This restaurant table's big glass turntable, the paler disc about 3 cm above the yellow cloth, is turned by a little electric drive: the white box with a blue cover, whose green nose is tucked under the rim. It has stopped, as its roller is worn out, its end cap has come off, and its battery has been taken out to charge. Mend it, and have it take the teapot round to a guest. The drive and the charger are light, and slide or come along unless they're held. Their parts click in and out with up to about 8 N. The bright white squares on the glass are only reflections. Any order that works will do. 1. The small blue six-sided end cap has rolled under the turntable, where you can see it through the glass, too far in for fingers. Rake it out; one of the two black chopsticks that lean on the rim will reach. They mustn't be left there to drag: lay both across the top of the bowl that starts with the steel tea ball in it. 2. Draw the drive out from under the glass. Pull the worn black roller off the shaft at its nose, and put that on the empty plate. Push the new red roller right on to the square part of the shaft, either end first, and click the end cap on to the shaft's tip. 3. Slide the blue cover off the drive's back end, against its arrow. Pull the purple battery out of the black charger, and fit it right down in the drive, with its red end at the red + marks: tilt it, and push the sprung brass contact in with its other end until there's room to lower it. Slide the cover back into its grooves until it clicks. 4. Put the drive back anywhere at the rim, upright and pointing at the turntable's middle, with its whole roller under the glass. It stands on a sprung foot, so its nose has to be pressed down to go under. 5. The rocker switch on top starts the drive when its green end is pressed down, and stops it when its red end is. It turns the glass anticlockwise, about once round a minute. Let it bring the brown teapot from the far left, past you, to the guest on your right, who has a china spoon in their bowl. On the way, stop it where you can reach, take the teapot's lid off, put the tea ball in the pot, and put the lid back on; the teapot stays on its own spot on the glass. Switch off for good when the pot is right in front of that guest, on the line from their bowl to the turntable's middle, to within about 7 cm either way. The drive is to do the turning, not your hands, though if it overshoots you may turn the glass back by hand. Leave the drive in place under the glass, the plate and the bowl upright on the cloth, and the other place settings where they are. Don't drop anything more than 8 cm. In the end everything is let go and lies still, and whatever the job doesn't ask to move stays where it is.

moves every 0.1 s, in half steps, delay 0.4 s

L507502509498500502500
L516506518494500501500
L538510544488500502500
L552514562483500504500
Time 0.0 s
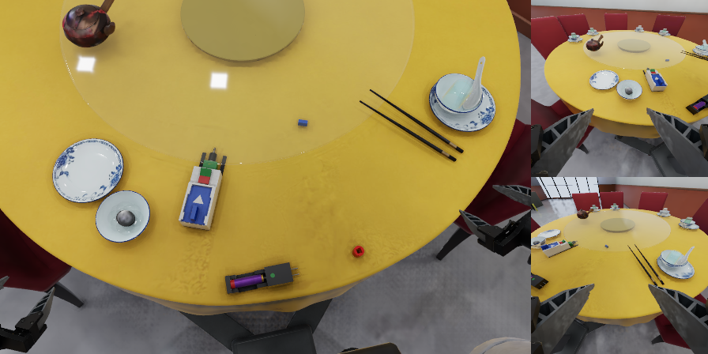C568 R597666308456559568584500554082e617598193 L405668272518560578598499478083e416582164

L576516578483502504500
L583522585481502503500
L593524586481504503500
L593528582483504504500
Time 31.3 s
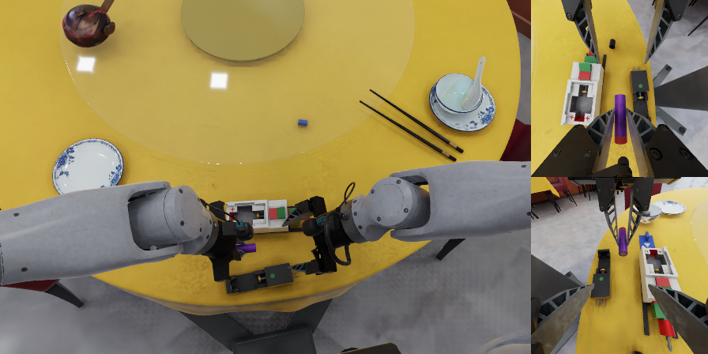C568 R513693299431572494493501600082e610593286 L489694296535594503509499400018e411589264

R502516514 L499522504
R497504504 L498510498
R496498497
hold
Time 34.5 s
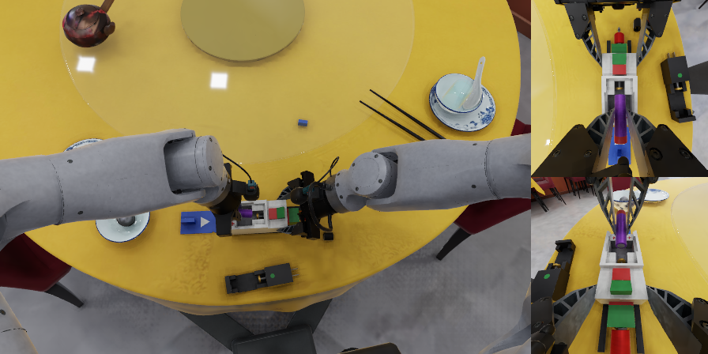C568 R508706312431572497496501600062e598600294 L488700311525597501503500400018e422590275

L502504500
L506500501
L512500502
L516498500
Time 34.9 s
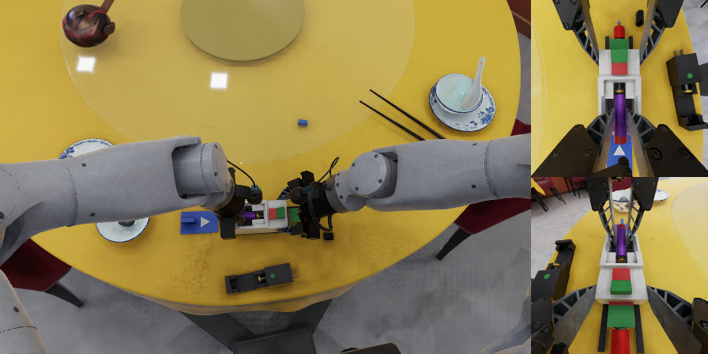C568 R508706312431572497496501600062e598600294 L489704311525597501503500400018e424593276

L518498501
L516500500501500492490
L510502501500500484490
L504504501499500476490
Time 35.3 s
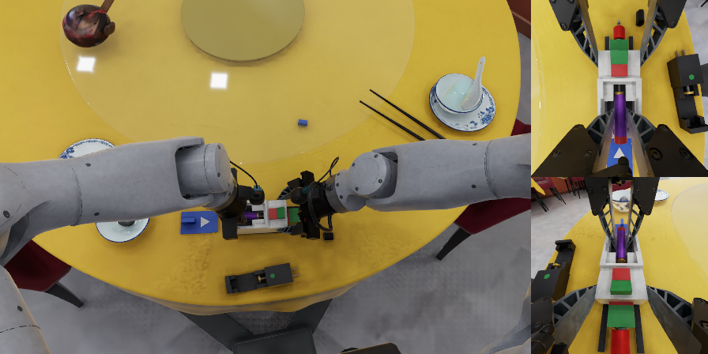C568 R508706312431572497496501600062e598600294 L490705311524597501503500400018e424593276

L502506500500500470490
L502508500501498468490
L502508498501498468490
L502506498499498476490
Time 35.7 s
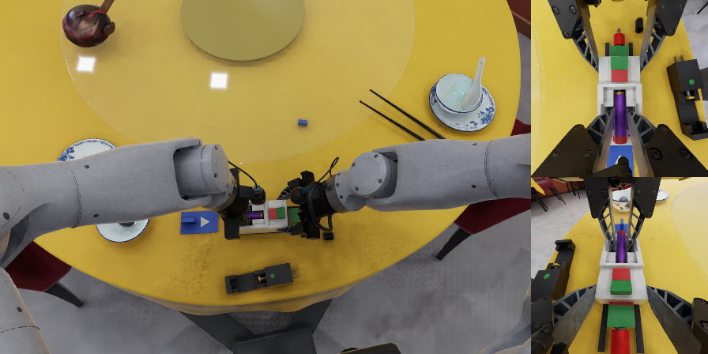C568 R508706312431572497496501600062e598600294 L492705311531595501502501400018e423595275

L500506500499498482490
L502502500499498490490
hold
L500500500
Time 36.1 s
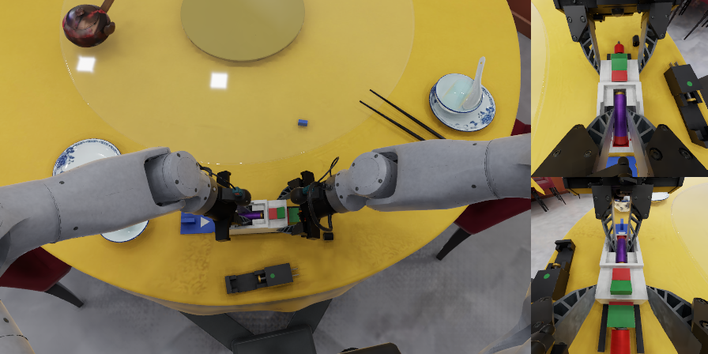C568 R508706312431572497496501600062e598600294 L493707311551586502502501400018e417599270

L498502500
hold
hold
hold
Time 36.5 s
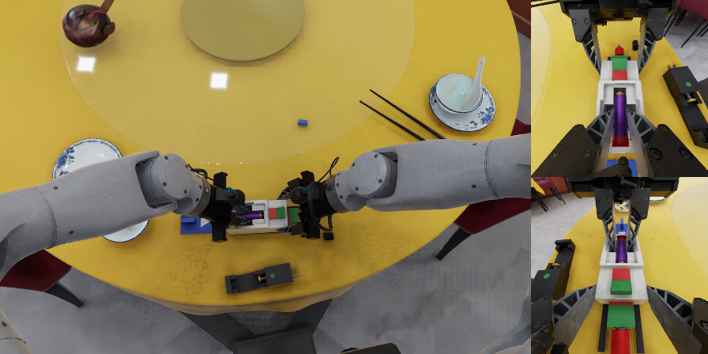C568 R508706312431572497496501600062e598600294 L493707311556583502503500400018e416601269

hold
L498500500500500500514
hold
L498490500
L498480498500500500492
L496458499500500500492
L496442501500500500495
L461454505
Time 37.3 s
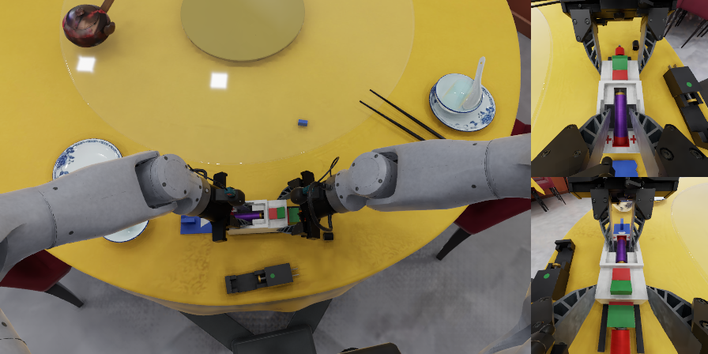C568 R508706312431572497496501600062e598600294 L492707311556583502503500400029e415600268

L426472506
L394492503
L386500504
L386522504500498512504
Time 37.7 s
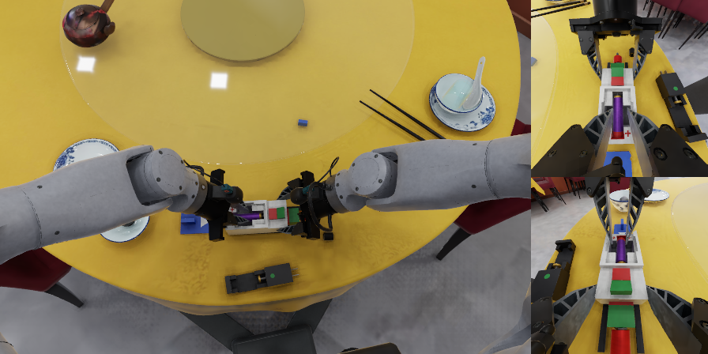C568 R508706312431572497496501600062e598600294 L491700310556583501503499400022e413597266

L390538504501498520500
L421536501500498516500
L443530502500498514500
L472516500499500508500
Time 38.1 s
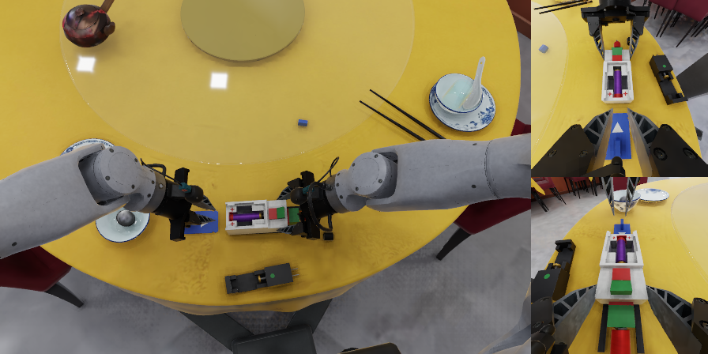C568 R508706312431572497496501600062e598600294 L472699310555583501502500400022e406594259

L492504501
hold
hold
hold
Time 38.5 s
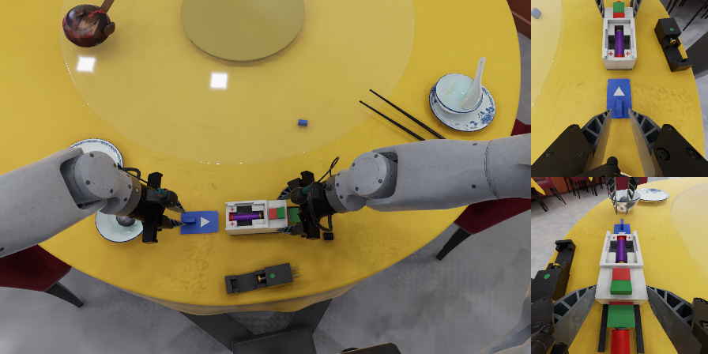C568 R508706312431572497496501600062e598600294 L457705310546589501503500400025e405594257

L504506501
L506514501
L510522501
L514526502
L514522502
L512518504
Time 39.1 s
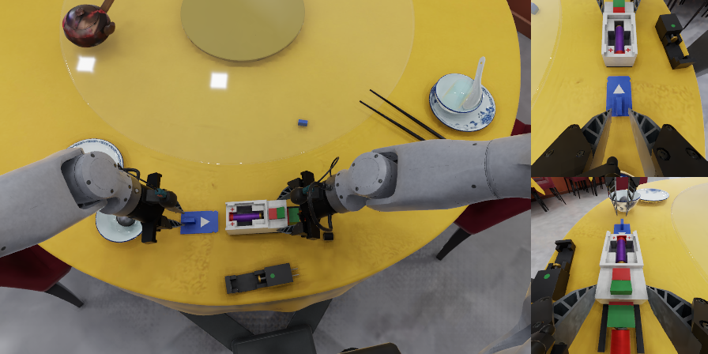C568 R508706312431572497496501600062e598600294 L457707310545589501503500400025e406595258

L507510505
L504502503
hold
hold
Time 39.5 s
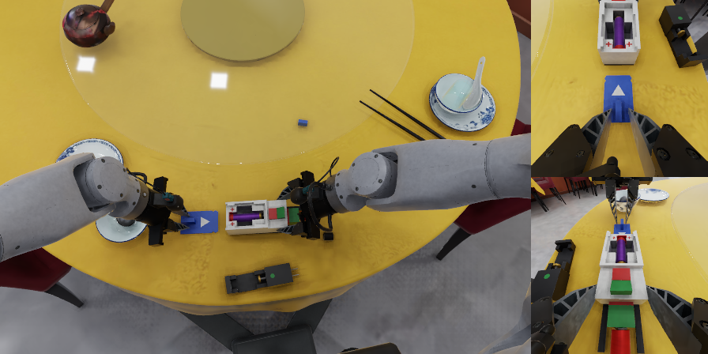C568 R508706312431572497496501600062e598600294 L459711310545589501503499400025e407598260

L502500500502498500474
L502500500502498500474
L498500498500500500487
L498500502500500500492
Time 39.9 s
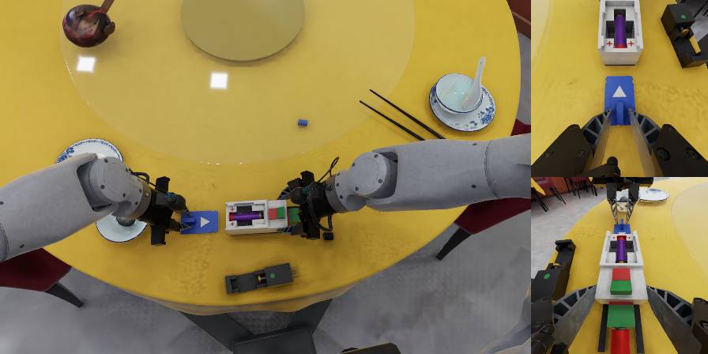C568 R508706312431572497496501600062e598600294 L459712310545589501503499400025e408598261

L498500502500500500492
L500500500500500500492
L500492500
L500482500
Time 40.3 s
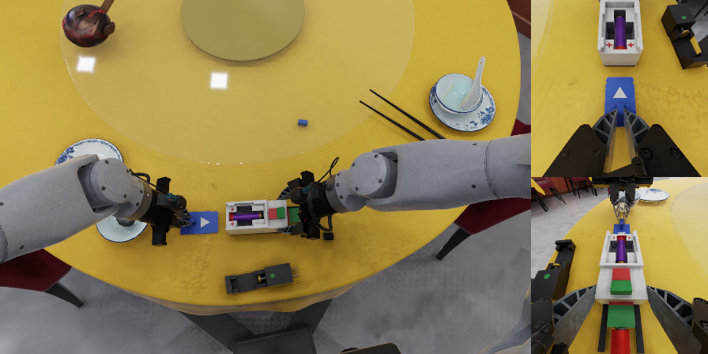C568 R508706312431572497496501600062e598600294 L460712310545589502503500400009e408598261

L500466502501500496492
L499456504
L503456507503500494492
L509460505503500494492
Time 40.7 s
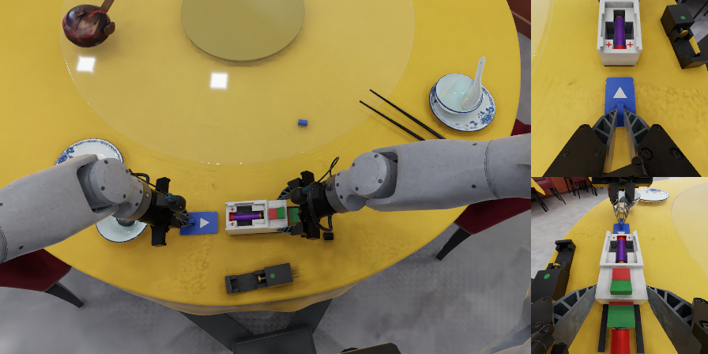C568 R508706312431572497496501600062e598600294 L460712310545589501503500400009e407598260

L514474504
L518486505
L512494504
L506496503
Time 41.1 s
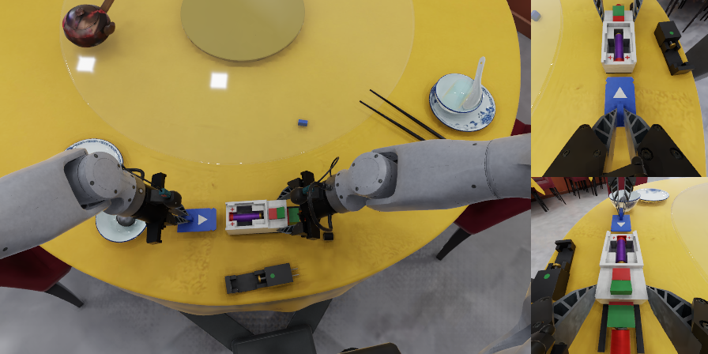C568 R508706312431572497496501600062e598600294 L460704310548588501503500400009e405595258

L503496505
L503496505
L503496505
L501496504
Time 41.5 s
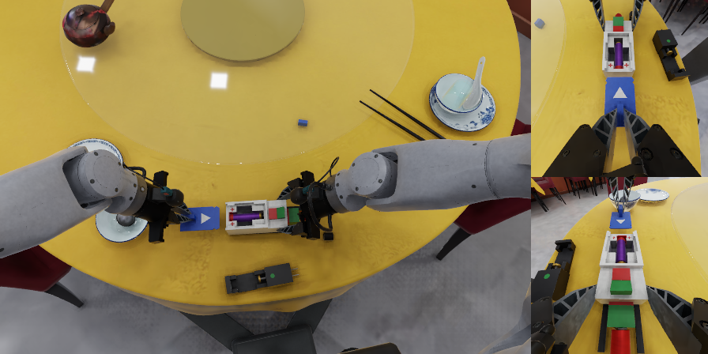C568 R508706312431572497496501600062e598600294 L462702310549587502503500400009e405594257

L502496502
hold
hold
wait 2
L506500501
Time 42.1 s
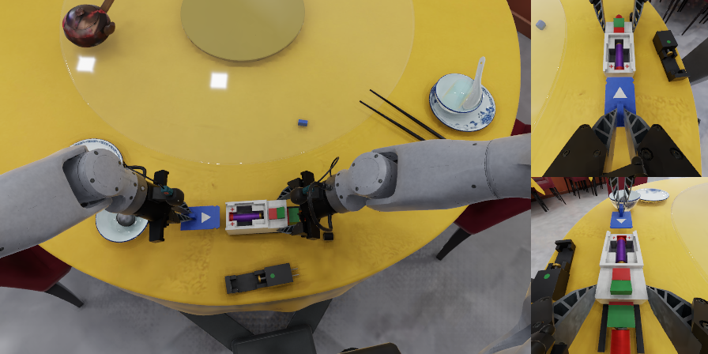C568 R508706312431572497496501600062e598600294 L462702310549587502503500400009e405594257

L512500502
L518500501
L518502499
L512506498
L507510497
L503508496
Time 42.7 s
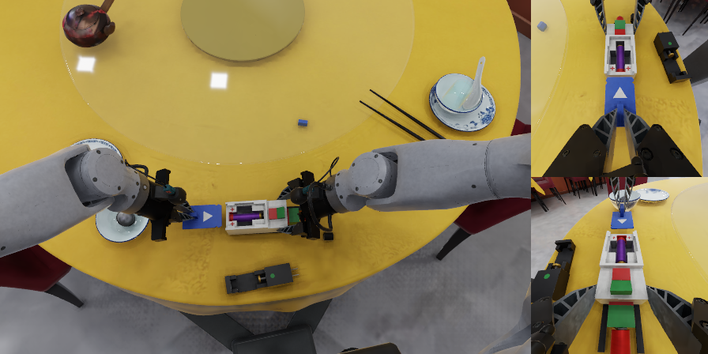C568 R508706312431572497496501600062e598600294 L463702311549587502504501400009e405594258

L503504496
L508502497498500498492
L514502498
L518502499501502496492
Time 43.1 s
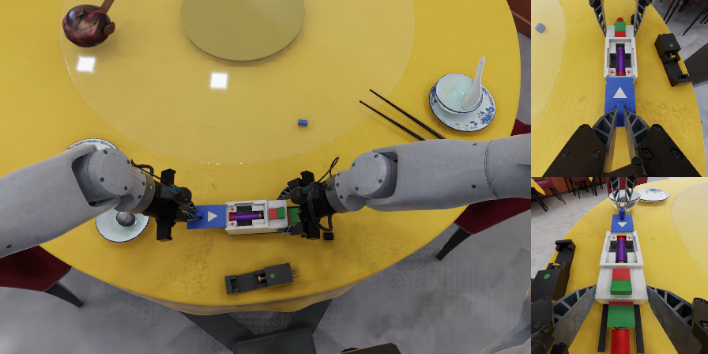C568 R508706312431572497496501600062e598600294 L465702311549587502503501400009e406594259

L522500499
L526500500501500496492
L533498499
L538498499
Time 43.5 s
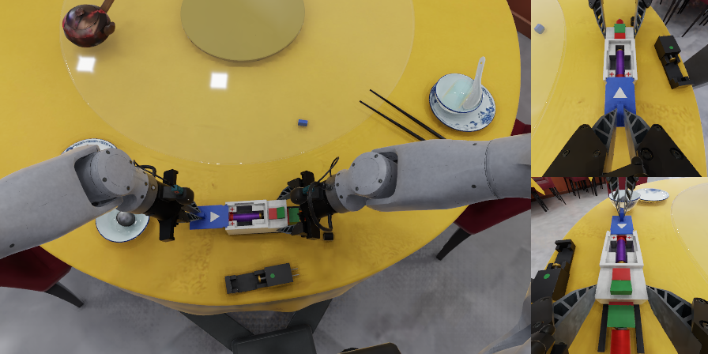C568 R508706312431572497496501600062e598600294 L467703311550587502503500400009e406595259

L545498498
L549498499
L551496499
L545498498
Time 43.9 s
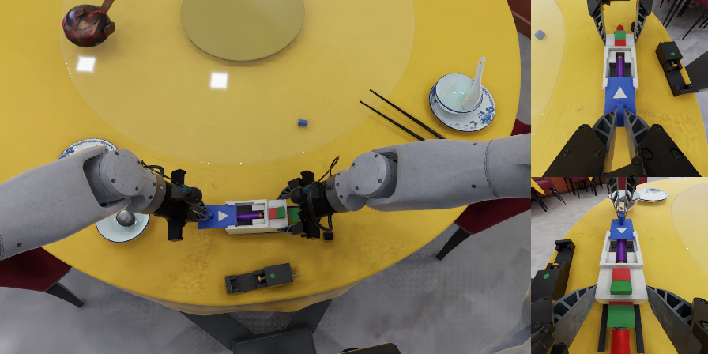C568 R508706312431572497496500600062e598600294 L473702311551586502504501400009e408595261

L539498497
L533498499
L529498498
L518498499
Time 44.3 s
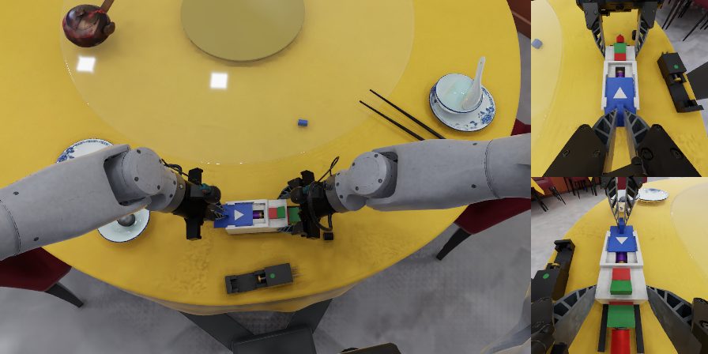C568 R508706312431572497496500600062e598600294 L482702311551586503504501400009e410596264

L512498498
L504500499
L504500499
hold
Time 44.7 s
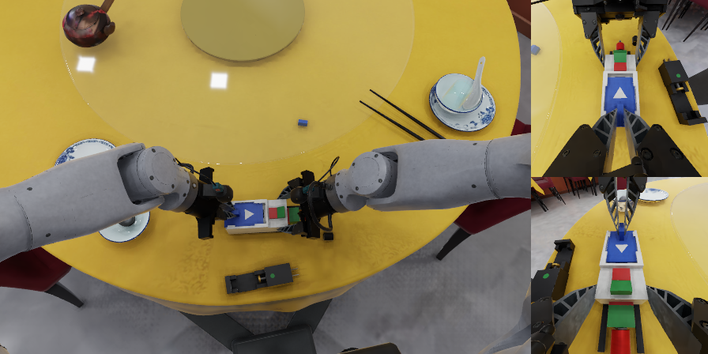C568 R508706312431572497496500600062e598600294 L486702311551586502504501400009e412597266

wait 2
R500500498500500500521
R500500498500500500521
R506486499500500500515 L500500500500500498518
R516470502 L500498500500500498518
R533446509502502500500 L496488499498500500513
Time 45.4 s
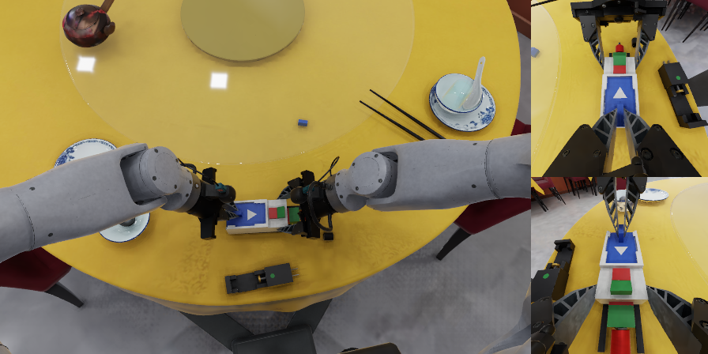C568 R508706312431572497496500600065e599600294 L487702311551586502503501400009e412597266

R549428513502504500500 L494478499
R578446533502514500500 L504460503502500500511
R600472551502522500500 L514448500502500502511
R615490555500526498500 L551466493502500502506
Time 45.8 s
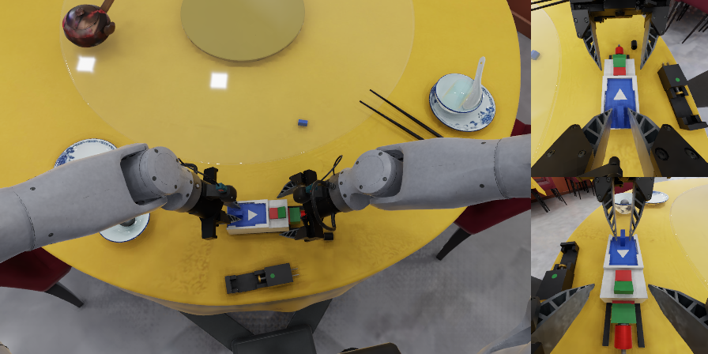C568 R510702311431572496496501600082e602597292 L488701311552585502503500400024e412597266

R619494559501528496500 L585488488502502502500
R618498561503528496500 L605502475499504504500
R619500559503526496500 L609504475
R619504555501524496460 L609504473500506502500
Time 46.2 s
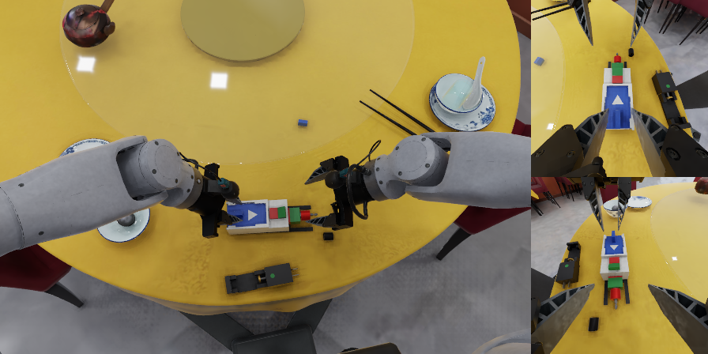C568 R529694318431573504507501600082e614591281 L491693311551586503504501400035e413594267

R619508555499524496460 L609506473499506504500
R620514554499522496460 L600528478
R620518552499522494476 L594548479
R620524548499520492488 L565560483
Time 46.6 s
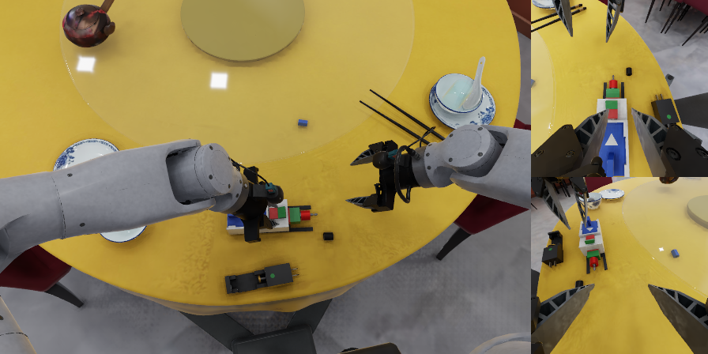C568 R552694330435574516524500597069e620591273 L513693306549587501502500400035e422598274

R618526547497518493500 L546558486
R617530545497518492500 L519538497
R617532547497516490500 L503516496
R603528541497514493500 L498504502
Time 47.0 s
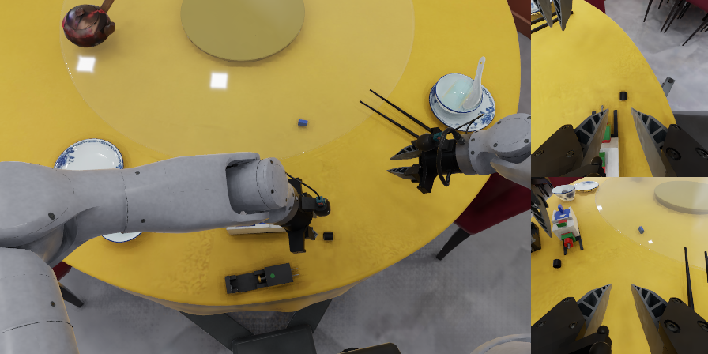C568 R576696340440576525539500592026e621592272 L531701302548588501501500400035e434605280

R592526537497512493500
R562522521497508493500
R538516514499504494500
R513508506
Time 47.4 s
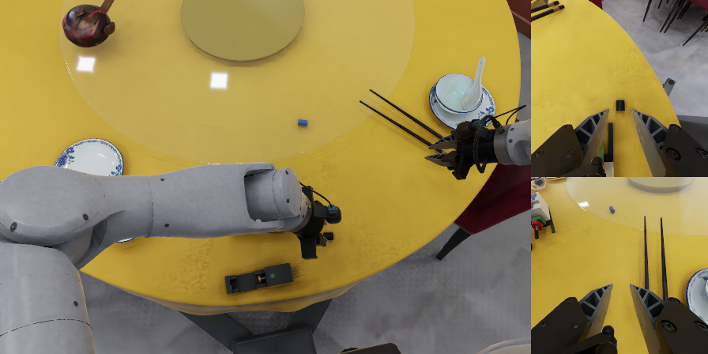C568 R596701349446579530549500587026e618596276 L533705302548588500501500400035e439609281

R504504503
hold
hold
R497498504
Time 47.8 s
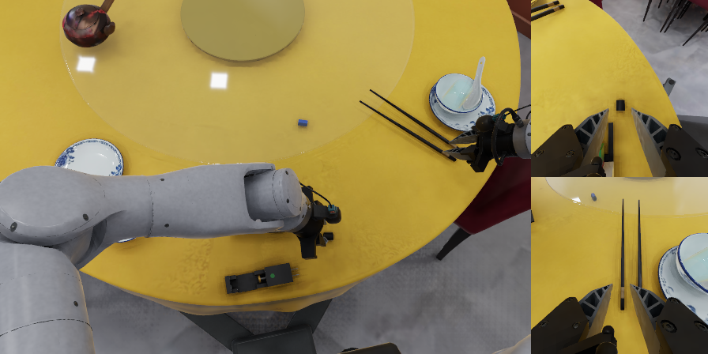C568 R608704353450581531553500585026e614602280 L533705302548588501501500400035e439609281

hold
hold
hold
hold
R495508503 L504508501
